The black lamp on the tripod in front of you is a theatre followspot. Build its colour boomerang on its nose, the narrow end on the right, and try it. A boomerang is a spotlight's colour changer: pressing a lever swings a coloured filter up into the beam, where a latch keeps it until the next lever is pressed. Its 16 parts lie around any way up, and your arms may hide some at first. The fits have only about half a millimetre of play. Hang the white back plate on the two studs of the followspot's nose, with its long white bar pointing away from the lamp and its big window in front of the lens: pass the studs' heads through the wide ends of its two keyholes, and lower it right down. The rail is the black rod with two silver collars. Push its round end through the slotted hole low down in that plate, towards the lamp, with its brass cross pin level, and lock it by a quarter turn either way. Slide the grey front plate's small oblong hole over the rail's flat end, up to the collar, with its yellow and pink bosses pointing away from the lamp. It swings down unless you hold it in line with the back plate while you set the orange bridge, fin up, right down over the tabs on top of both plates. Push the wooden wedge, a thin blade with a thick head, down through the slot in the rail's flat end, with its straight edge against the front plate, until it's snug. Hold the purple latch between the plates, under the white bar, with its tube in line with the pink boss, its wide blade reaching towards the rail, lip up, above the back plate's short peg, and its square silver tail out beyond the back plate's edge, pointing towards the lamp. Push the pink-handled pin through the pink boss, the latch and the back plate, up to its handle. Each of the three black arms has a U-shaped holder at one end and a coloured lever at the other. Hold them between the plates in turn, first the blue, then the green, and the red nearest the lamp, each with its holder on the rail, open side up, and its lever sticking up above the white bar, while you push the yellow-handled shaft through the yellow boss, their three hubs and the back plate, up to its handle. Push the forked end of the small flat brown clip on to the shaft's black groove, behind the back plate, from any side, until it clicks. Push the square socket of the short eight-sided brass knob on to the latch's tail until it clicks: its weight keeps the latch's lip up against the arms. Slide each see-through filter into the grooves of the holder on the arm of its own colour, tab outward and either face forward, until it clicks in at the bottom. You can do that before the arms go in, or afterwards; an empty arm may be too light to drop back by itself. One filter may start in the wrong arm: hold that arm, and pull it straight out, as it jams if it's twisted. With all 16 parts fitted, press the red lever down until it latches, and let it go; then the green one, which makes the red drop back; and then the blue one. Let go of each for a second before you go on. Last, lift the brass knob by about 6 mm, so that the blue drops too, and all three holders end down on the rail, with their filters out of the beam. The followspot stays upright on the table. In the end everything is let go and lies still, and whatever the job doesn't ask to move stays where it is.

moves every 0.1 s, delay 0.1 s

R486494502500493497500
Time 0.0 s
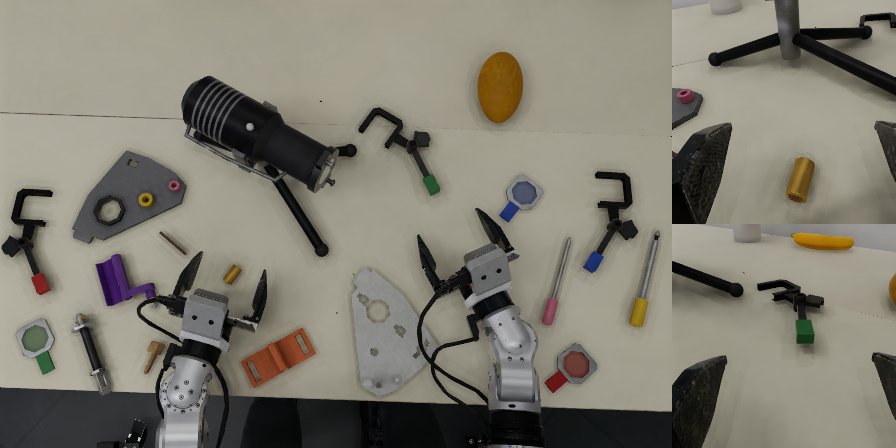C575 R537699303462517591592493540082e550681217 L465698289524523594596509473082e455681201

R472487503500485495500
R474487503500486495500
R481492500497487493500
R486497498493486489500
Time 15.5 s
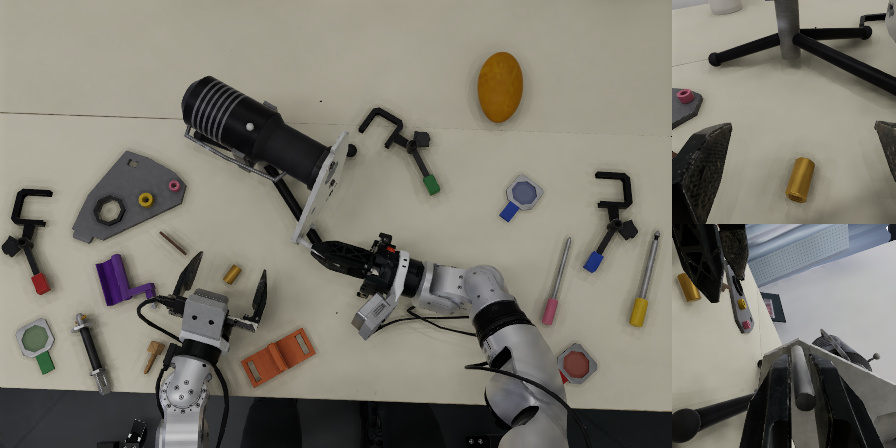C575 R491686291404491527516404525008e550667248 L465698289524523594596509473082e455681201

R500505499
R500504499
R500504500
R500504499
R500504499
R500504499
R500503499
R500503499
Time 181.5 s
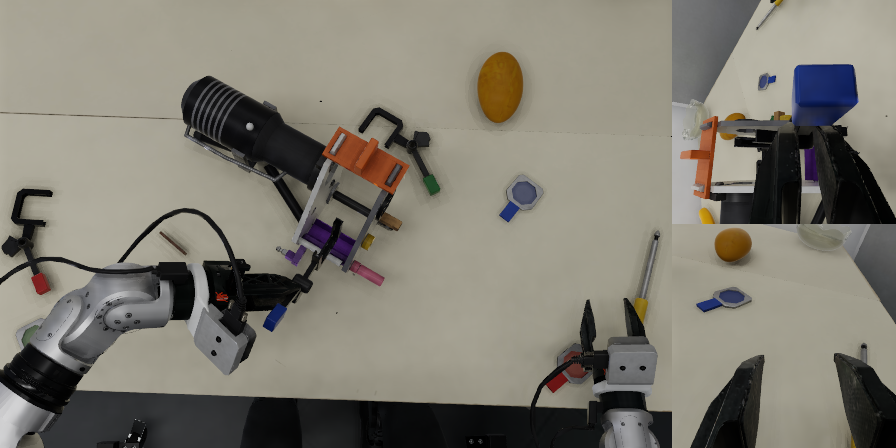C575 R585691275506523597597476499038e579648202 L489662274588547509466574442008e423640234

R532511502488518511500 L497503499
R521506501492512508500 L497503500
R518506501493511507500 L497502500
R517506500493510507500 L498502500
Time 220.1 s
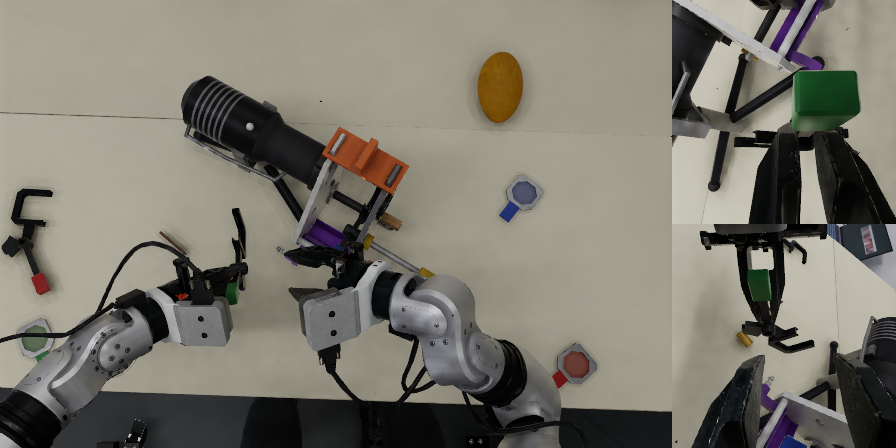C575 R487663280416547528495442581037e551669245 L470680282567557548510558419008e421633224

R538493505493507510500 L508475498500513500493
R539495504492507509500 L510473498502513499493
R539498502491508508500 L511472497504514499493
R540502499489509507500 L512470496506515500493
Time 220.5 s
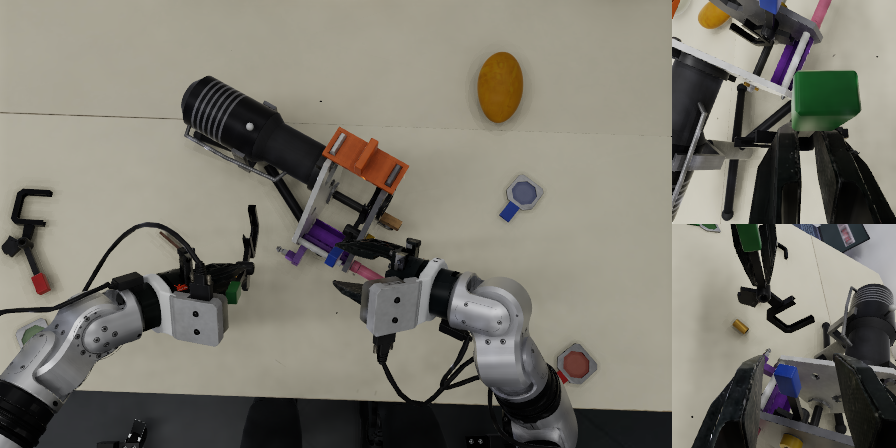C575 R500662282414539532509450586037e556672238 L473672281573557536496557418008e421632225

R533503498490508505500 L510475497506513500493
R532505497488508505500e517498482 L511476495507513499493
R533509497486509504500e519496480 L513475493509515499493
R535515496483512504500 L515477492511517498493
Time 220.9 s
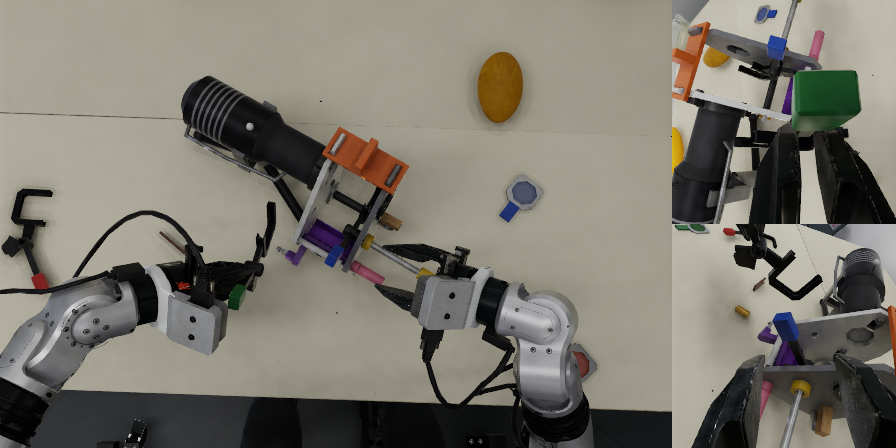C575 R512664281415539536521462590037e561673231 L477664279578556527482563424008e421632226

R533516498482513504500 L516481491512518498493
R529517498483512503500 L516498494509517498493
R524515499486510502500 L516510497507515499493
R519514498488509501500 L515517500504511500493
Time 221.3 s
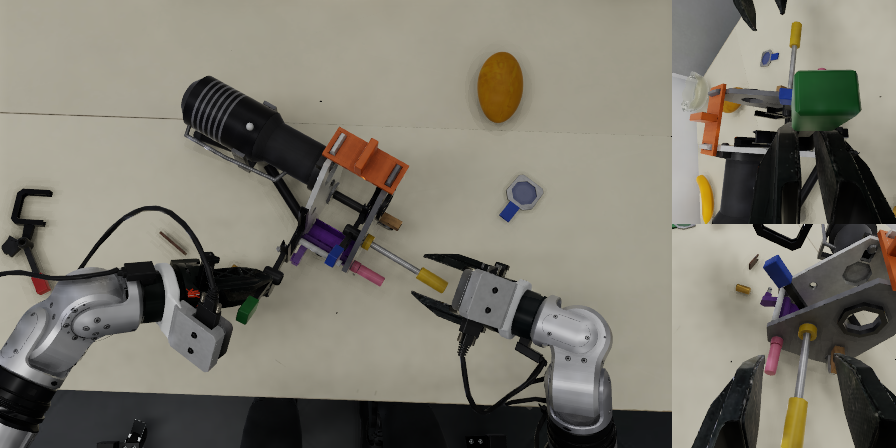C575 R523669280419543541536481591037e565672224 L483659276585550516470572437008e421636229

R513509499492506501500e509494491 L508514501502506502493
R510509499493505501500e509494492 L503507501501503501493
R508509499494504501500 L500502501
R507510499494504501500
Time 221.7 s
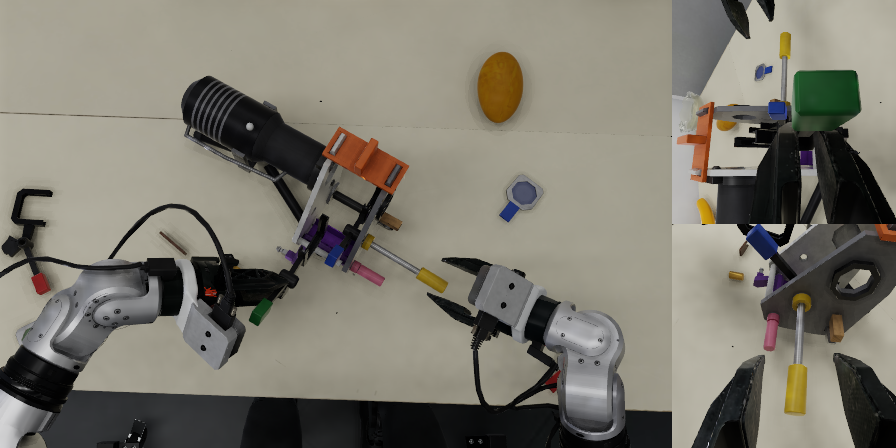C575 R528673279422546543544489589037e567671221 L485663276586550511465573441008e423642233

R508509499495504500500
R508508500495504500500
R508508500495504500500
R508508500495504500500
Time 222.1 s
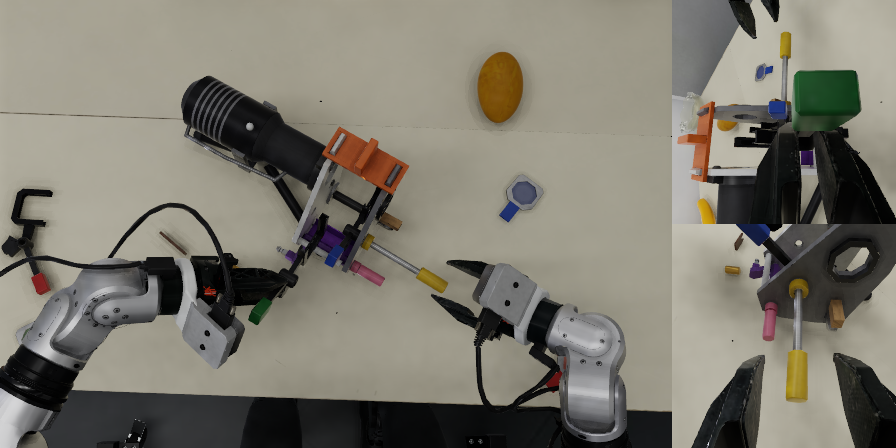C575 R529675279424548544547494588037e567671220 L485663276586549511465573441008e423642233

R507507500496504500500
R505505500497503500500
R504503499
R503503499
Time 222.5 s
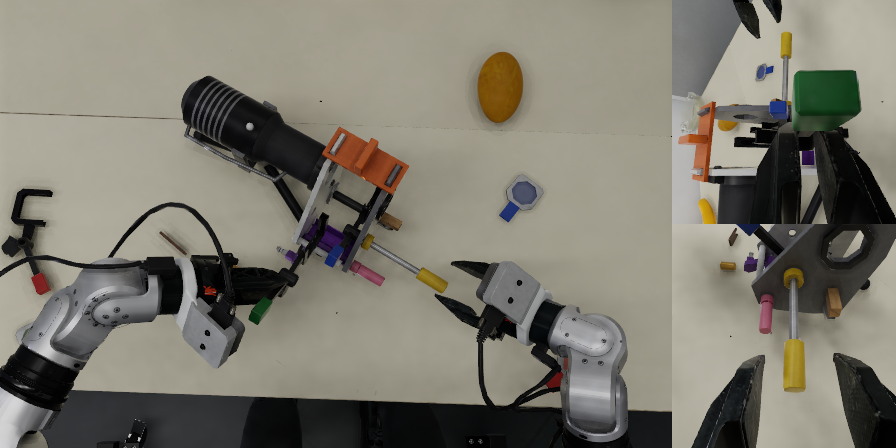C575 R531677279425549545550497587037e567671219 L485663276586549511465573442008e423642233

R502502499
R502502499
R502502499
hold
hold
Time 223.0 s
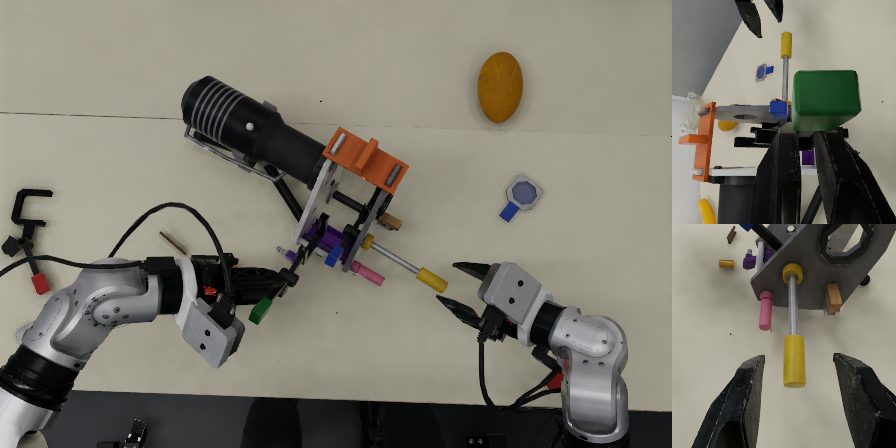C575 R531677279426549545551498586037e567671219 L485663276586549511465573442008e423642233

hold
hold
R496506502500500501500
R493511503500501503500
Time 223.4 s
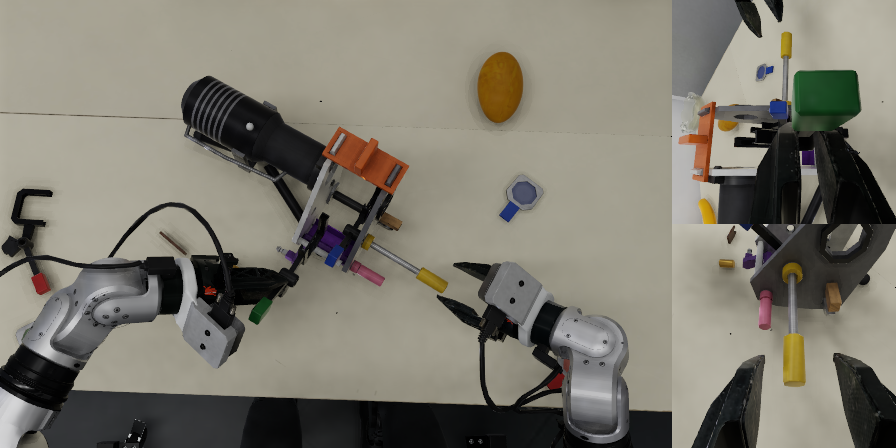C575 R531677279426550545551498586037e567671219 L485663276586549511465573442008e423642233

R492512502
R494512502
R495510503500500500500
R494510502499501501500
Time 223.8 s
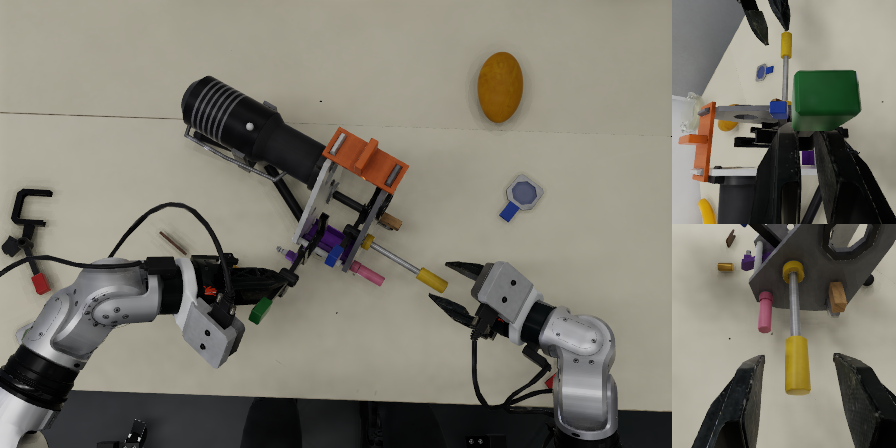C575 R529681280424547546552500586037e565673218 L485663276586549511465573442008e423642233

R495509502
R495509501
R495509502
R494509502
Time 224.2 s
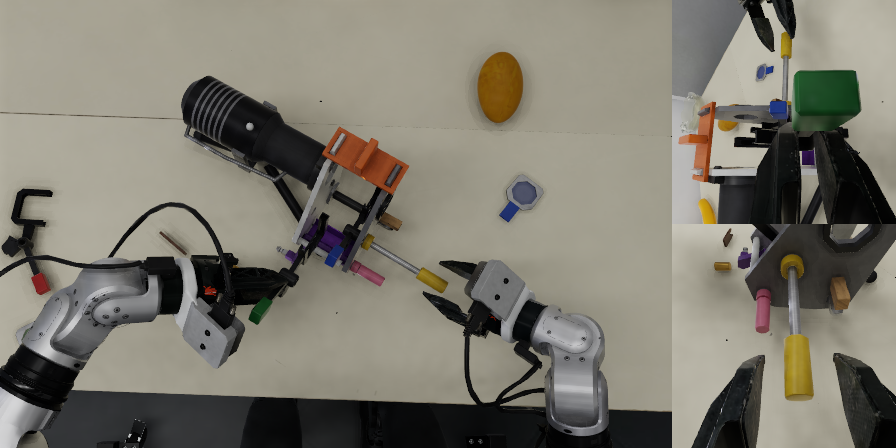C575 R528683281424546546553501585037e564674218 L485663276586549511465573442008e423642233

R496506501
R497503501
R498501500
R498501500500499500463
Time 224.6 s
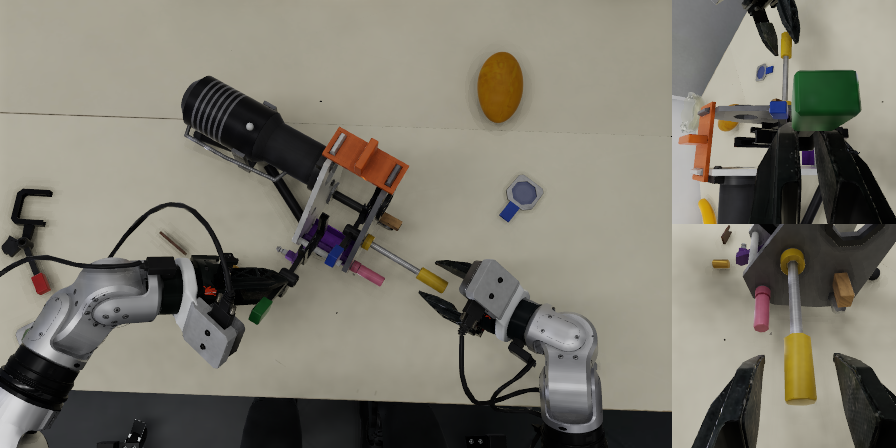C575 R527685281424546546553501585037e563675218 L485663276586549511465573442008e423642233

R498501500501499500463
R498501500501499500477
R498500500501500500485
R499500500500500500486
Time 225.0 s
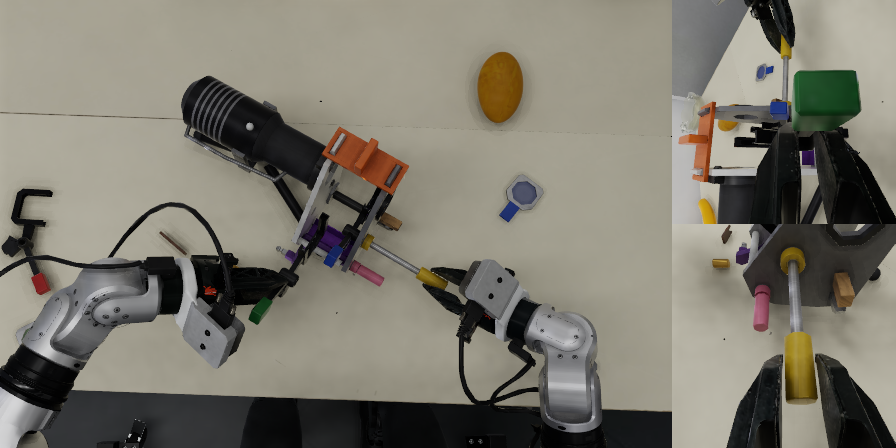C575 R527685281424546546552501585016e563675218 L485663276586549511465573442008e423642233

R499500500500500500486
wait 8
R500499500500500498490 L505507508
R501497500501499495490 L509514516
R501497500501499496490 L511521522
R502498499 L509524523
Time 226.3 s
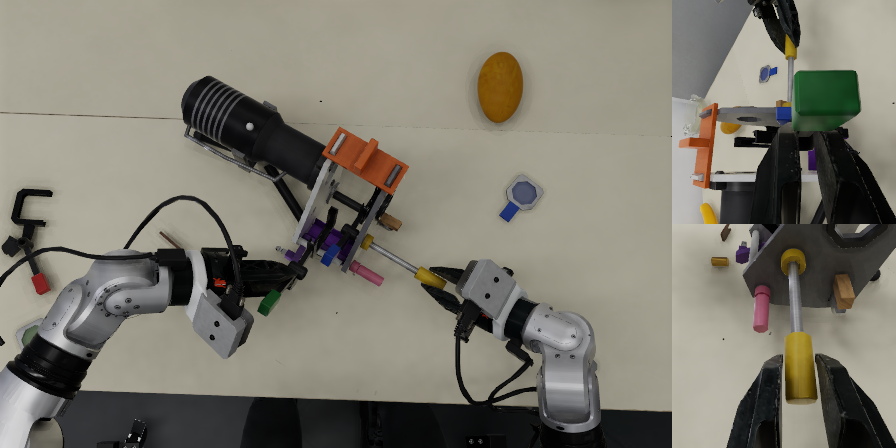C575 R527685282425548546552499585016e563674218 L488665279587548510466574442008e425646237

R502499499 L509524523500499502492
R502499500 L509523523
R502499500 L509521520
R502499500 L508519519
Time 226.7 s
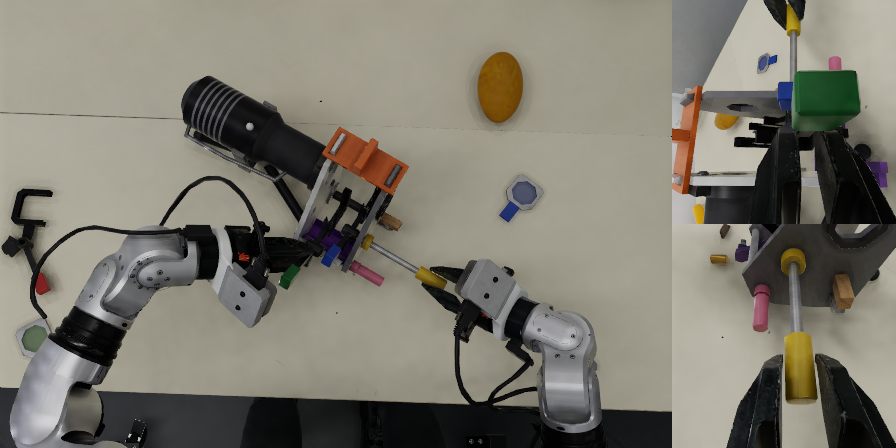C575 R527685282426549546552498585016e563674218 L493673287587548511466574442008e430653243

L504512511
L504510509
L504509509
L505506507
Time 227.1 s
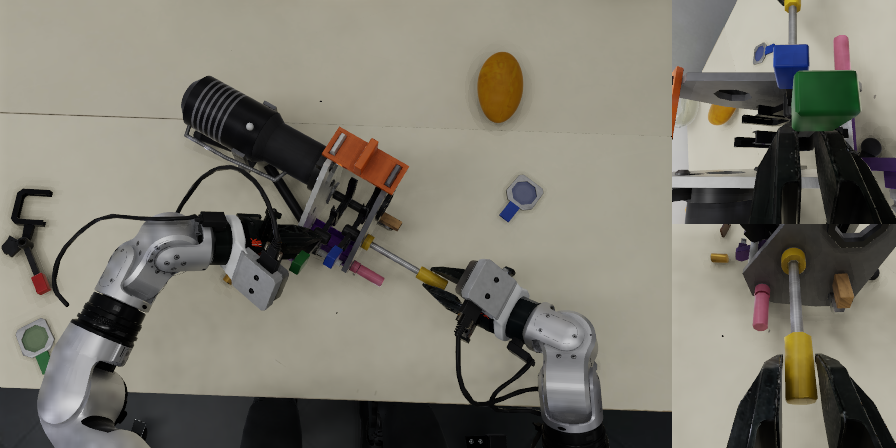C575 R527684281426549546552498586016e564674218 L494677291586549511466573441008e434656247

L503506506
L504504506
L505505506
L504503505
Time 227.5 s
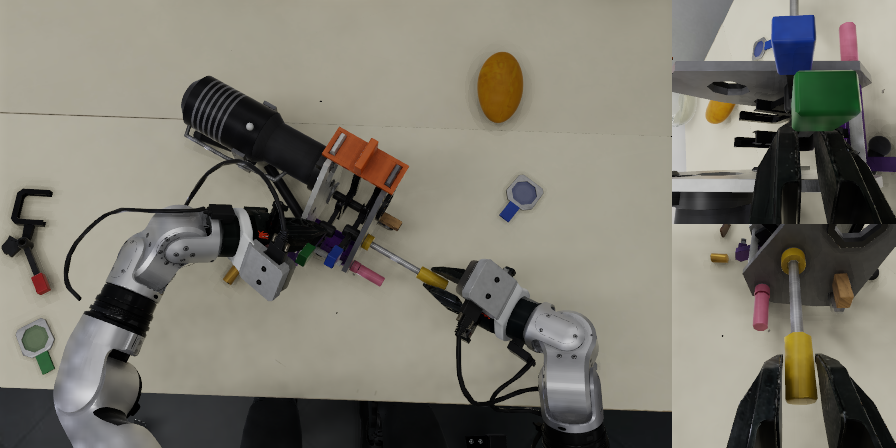C575 R527684281426549546552498586016e564674218 L496680294586549511466573441008e438657249

L505503504
L507502503
L508503502
L506501501
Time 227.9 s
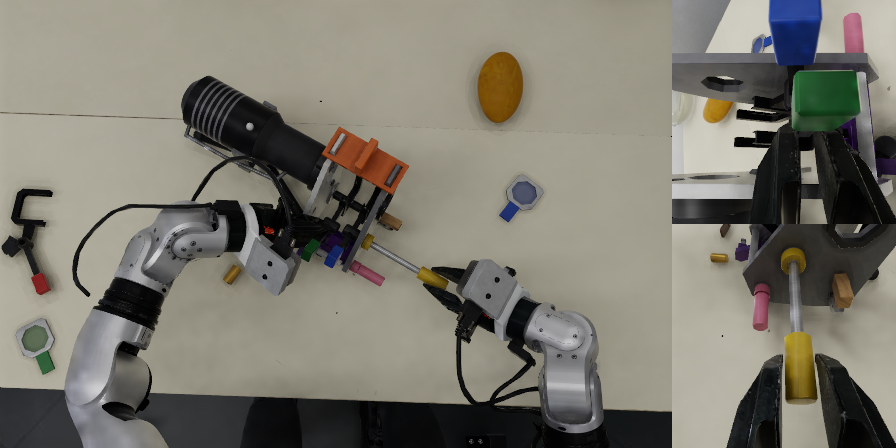C575 R527684281426549546552498586016e564674218 L497682296586549511466573441008e440657251

L504500500
L503499500
L502499499
L502499499
